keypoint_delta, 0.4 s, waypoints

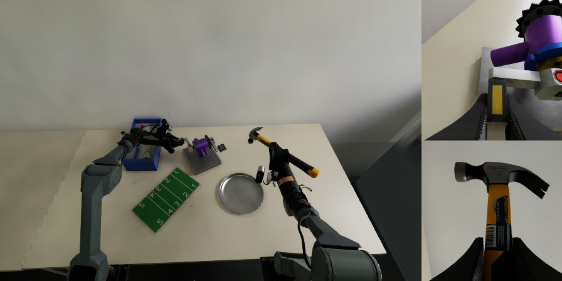R 229 613 478, -12 1 99, -1 -100 1, 26. L -152 785 648, 75 57 34, 47 -10 -88, 13. Camera 895, 0 77 64, 100 0 0

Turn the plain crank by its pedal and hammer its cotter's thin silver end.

R500500500500475500500526500 L507461485495501511508498487
